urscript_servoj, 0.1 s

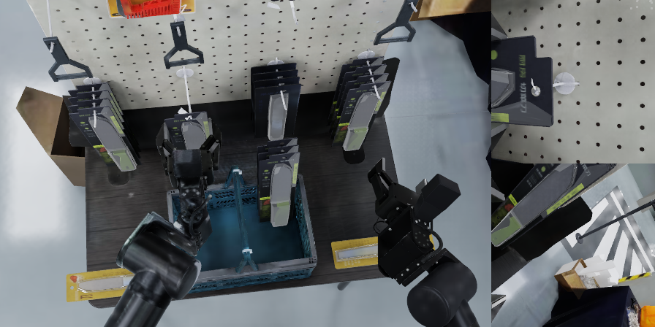R joints 6 -24 8 -119 -61 21 -53, 507 -285 293, 85 -25 -46, -43 -84 -33, 90. L joints -22 20 -36 -97 34 19 38, 624 116 349, 99 0 -16, 0 -100 2, 78. Camera 137 57 1412, 35 -4 -94, -10 -99 0
servoj([0.1035, -0.4261, 0.1383, -2.0687, -1.0618, 0.3621, -0.9215]) # right
rq_move(39) # right
servoj([-0.3768, 0.3422, -0.6238, -1.6934, 0.5943, 0.3278, 0.6681]) # left
rq_move(68) # left

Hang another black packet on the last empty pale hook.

rq_move(37) # right
servoj([-0.4072, 0.3196, -0.6266, -1.6215, 0.5830, 0.3026, 0.6408]) # left
rq_move(95) # left
